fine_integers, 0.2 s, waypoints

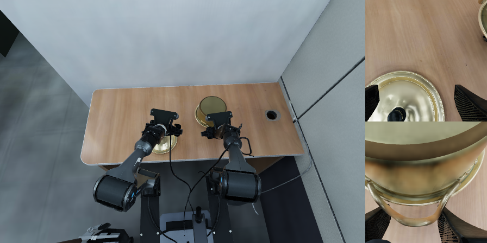R 225 -158 68, 46 7 -89, 10 -99 -2, 57. L 246 68 99, 55 -19 -81, -26 -96 5, 91. Camera -171 11 931, 47 -1 -88, -4 -100 -1
22461,-15817,6833,-30035,-1470,-7382,5662,24615,6761,9935,28524,-3601,9110,9088

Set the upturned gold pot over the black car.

22672,-15804,3753,-29976,-1627,-7520,1605,22191,9248,8588,29537,-3455,7617,9140
